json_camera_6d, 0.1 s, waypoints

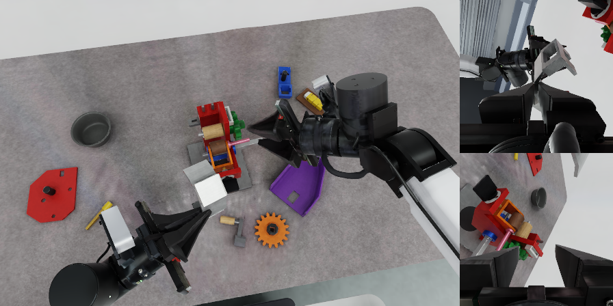R 50 -30 522, -80 -6 59, -47 -54 -70, 44. L -42 93 463, 81 -57 17, -54 -58 62, 5. Camera 748, 0 -39 -92
{"right": {"position": [0.050, -0.030, 0.522], "rotation": [-0.360, 0.842, -0.402, -0.473, -0.536, -0.699], "gripper": 0.044}, "left": {"position": [-0.042, 0.093, 0.463], "rotation": [0.254, 0.584, 0.771, -0.536, -0.578, 0.615], "gripper": 0.005}}

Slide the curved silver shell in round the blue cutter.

{"right": {"position": [0.051, -0.072, 0.571], "rotation": [-0.393, 0.897, -0.201, -0.602, -0.416, -0.682], "gripper": 0.044}, "left": {"position": [-0.051, 0.090, 0.467], "rotation": [0.337, 0.716, 0.612, -0.476, -0.431, 0.767], "gripper": 0.000}}
